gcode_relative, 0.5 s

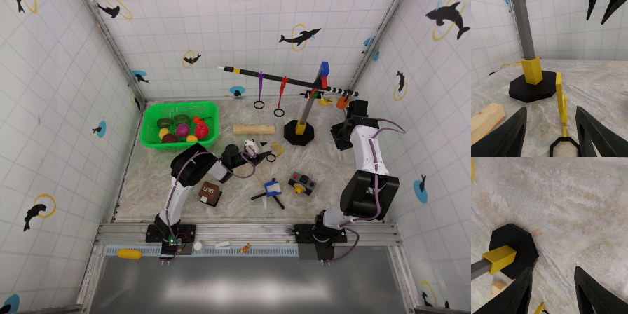R 347 -393 167, 41 -11 -91, -89 -29 -36, 36. L 353 -105 98, 42 -91 -2, -90 -41 -12, 42. Camera -177 1 945, 50 4 -87, 1 -100 -4

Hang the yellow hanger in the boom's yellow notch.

T1 G91 G1 X0.0 Y0.0 Z0.0 A0.0 B0.0 C0.0 S35.9
T2 G91 G1 X-3.0 Y-5.2 Z-31.9 A-0.2 B4.2 C-2.5 S42.2
